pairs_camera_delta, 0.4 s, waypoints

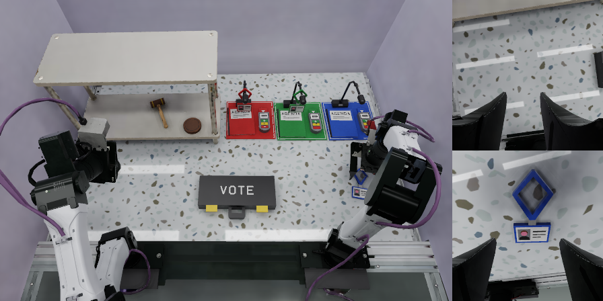R 449 89 988, 6 41 91, 97 17 -14, 75. L -310 39 815, 11 -31 95, 99 10 -8, 43. Camera 964, -2 -49 -87

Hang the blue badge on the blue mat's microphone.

R: position x=-4 y=+21 z=-13 rotation rx=-6.0 ry=-2.7 rz=+0.3 grip=+1 | L: position x=+0 y=+0 z=+0 grip=+1
